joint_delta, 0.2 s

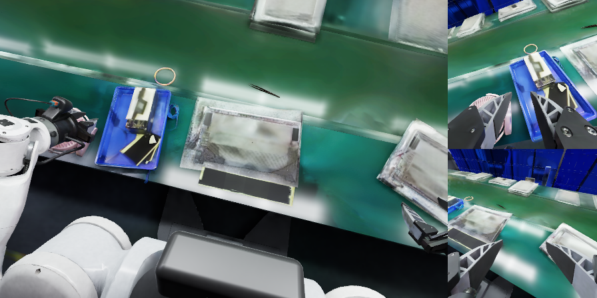R joints -145 -60 168 -130 35 43 62, 254 -406 272, 74 30 -60, 39 -92 3, 80. L joints 144 -45 -152 -126 -30 55 -35, 304 466 198, 64 2 -77, -20 -96 -20, 34. Camera 97 13 808, 33 8 -94, 24 -97 0

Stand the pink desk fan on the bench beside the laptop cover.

L529489556487557532584499
